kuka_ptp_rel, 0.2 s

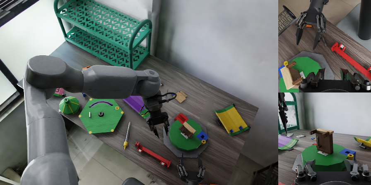R joints -78 65 -10 100 12 5 17, 418 11 70, 87 43 -25, 44 -90 -1, 70. L joints -24 -38 82 -90 -13 -19 56, 412 157 129, -19 -44 -88, -70 69 -20, 36. Camera 62 53 1073, 43 28 -86, 54 -84 0

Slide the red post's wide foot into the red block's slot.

R: GRIP(70.3)
L: PTP_REL {A1 1.07, A2 5.14, A3 0.49, A4 -2.55, A5 -2.31, A6 1.09, A7 -1.38}
L: GRIP(35.7)
